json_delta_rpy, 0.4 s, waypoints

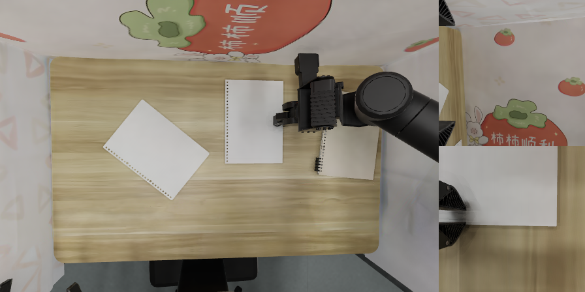R 352 -245 22, -7 0 -100, 0 -100 0, 16. L 65 281 277, 99 -11 -13, -11 -99 0, 108. Camera 304 -6 699, -3 -7 -100, 0 -100 7

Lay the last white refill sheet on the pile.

{"right": {"position": {"x": -2.1, "y": 18.0, "z": 35.6}, "rotation": {"roll": 0.3, "pitch": 0.3, "yaw": 2.5}, "grip": 0.29}, "left": {"position": {"x": 0.1, "y": 0.0, "z": 0.0}, "rotation": {"roll": 0.0, "pitch": 0.0, "yaw": -0.1}}}
